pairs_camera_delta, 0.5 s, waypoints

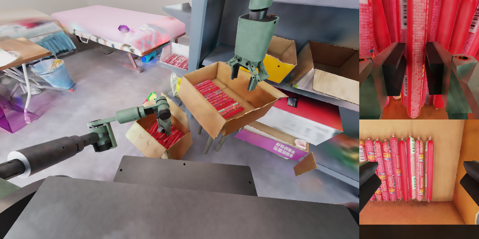R 229 -133 449, 19 62 76, 41 65 -63, 74. L -101 97 871, -3 56 83, -78 -53 33, 18. Base. Head 5 52. Camera 876, 0 -62 -79

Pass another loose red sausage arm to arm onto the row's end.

R: position x=+0 y=+0 z=+0 grip=+2 | L: position x=-3 y=-3 z=-4 rotation rx=-0.1 ry=-0.2 rz=+0.5 grip=-7 | base forward=+0 left=+0 turn_left=+0.0 | head pan=-0.1 tilt=-0.1
